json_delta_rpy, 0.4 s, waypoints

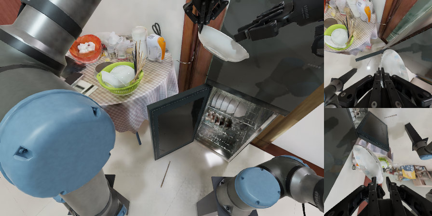R 309 -212 1082, 43 63 -64, -85 51 -7, 32. L 405 -123 1054, 21 -9 -97, 17 -98 13, 4. Camera -111 -2 1273, 63 2 -78, 2 -100 0

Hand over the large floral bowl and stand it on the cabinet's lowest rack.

{"right": {"position": {"x": 0.3, "y": 7.1, "z": 8.0}, "rotation": {"roll": 2.0, "pitch": 1.1, "yaw": 0.0}}, "left": {"rotation": {"roll": 0.1, "pitch": -0.1, "yaw": 0.0}, "grip": 0.00}}
